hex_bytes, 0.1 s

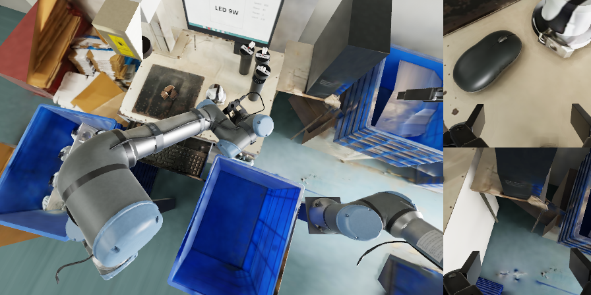R 545 447 263, 1 88 48, 100 -1 -2, 87. L 22 806 342, -39 82 42, 74 1 67, 87. Camera 868, 0 97 24, 100 0 0

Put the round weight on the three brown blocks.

80080080080080080000E7C481B7D5800800800013
